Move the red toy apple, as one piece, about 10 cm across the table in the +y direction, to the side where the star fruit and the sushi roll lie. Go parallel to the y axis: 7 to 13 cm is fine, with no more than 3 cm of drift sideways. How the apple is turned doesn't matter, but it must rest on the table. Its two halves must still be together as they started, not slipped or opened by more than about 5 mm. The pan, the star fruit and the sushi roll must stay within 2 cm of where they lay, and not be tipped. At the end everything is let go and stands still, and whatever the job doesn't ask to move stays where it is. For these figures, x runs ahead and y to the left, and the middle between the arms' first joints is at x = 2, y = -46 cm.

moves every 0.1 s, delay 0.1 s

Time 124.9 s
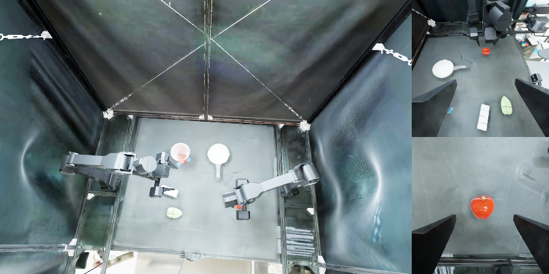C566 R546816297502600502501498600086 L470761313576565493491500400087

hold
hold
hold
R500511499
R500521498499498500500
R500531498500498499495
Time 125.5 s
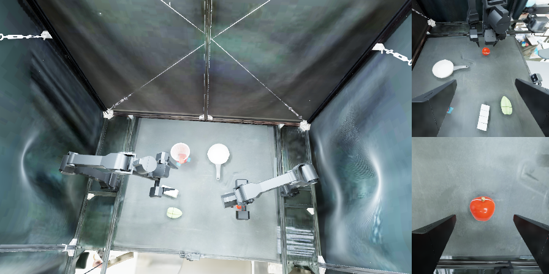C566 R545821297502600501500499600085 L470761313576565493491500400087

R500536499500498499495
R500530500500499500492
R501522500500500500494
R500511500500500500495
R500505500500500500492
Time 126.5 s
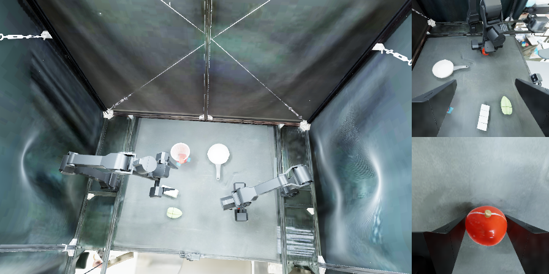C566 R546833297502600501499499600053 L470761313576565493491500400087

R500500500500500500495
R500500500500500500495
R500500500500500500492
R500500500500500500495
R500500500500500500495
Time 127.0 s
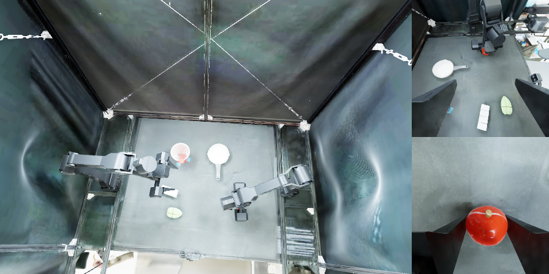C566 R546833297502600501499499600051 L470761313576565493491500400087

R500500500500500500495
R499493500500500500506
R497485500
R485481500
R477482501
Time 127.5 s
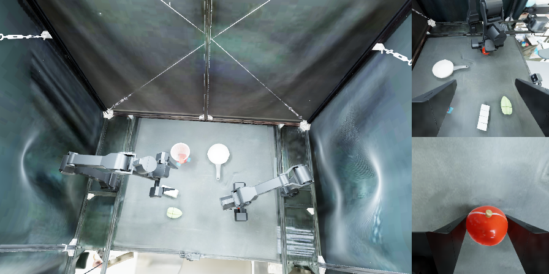C566 R544828297503600501499499600051 L470761313576565493491500400087

R465488502
R459494503
R459503503
R462509502
R473513501
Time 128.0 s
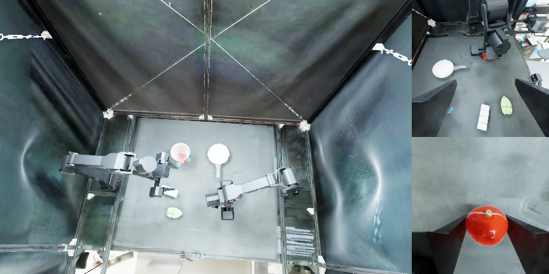C566 R524828298502600501499499600051 L470761313576565493491500400087

R483515501
R492512500
R496510500
R498504500
hold
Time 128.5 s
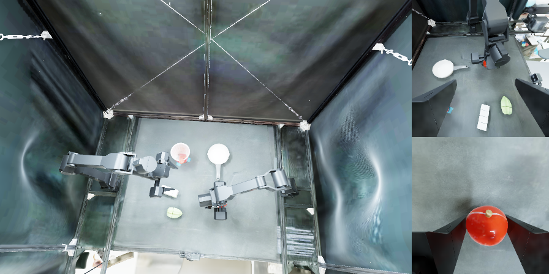C566 R521833298502600501499499600051 L470761313576565493491500400087

hold
hold
R500500500501500500527
R500500500501500500527
R500492500500499501517
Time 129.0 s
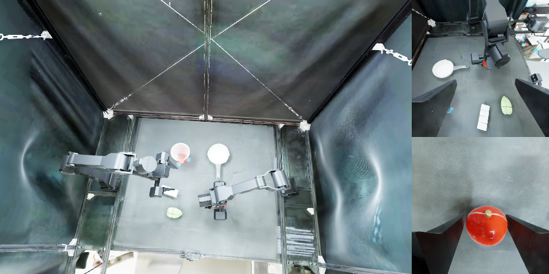C566 R521833298502600501498499600080 L470761313576565493491500400087

R500484500
R500468500
R500457500
R500457500
R500464500
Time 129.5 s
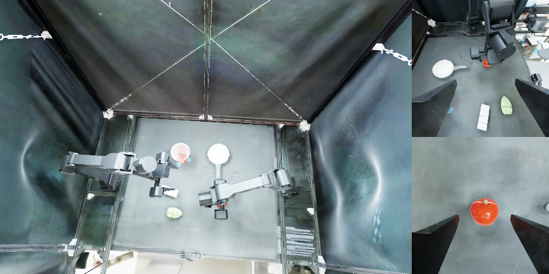C566 R521816298502600501498499600077 L470761313576565493491500400087

R500481500
R500493500
hold
hold
hold
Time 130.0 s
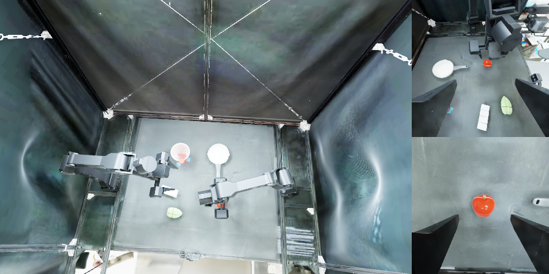C566 R521813298502600501498499600077 L470761313576565493491500400087

hold
hold
hold
hold
hold
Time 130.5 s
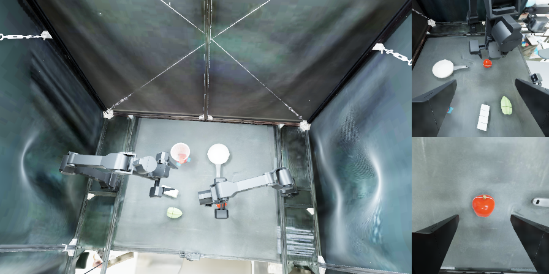C566 R520813298502600501498499600077 L470761313576565493491500400087

hold
hold
hold
hold
hold
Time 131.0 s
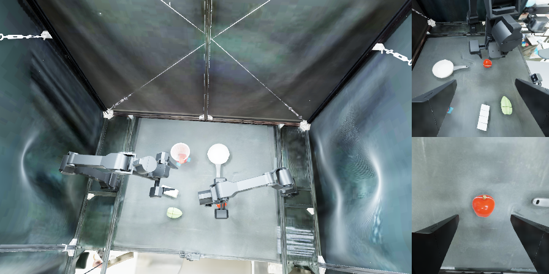C566 R520813298502600501498499600077 L470761313576565493491500400087

done
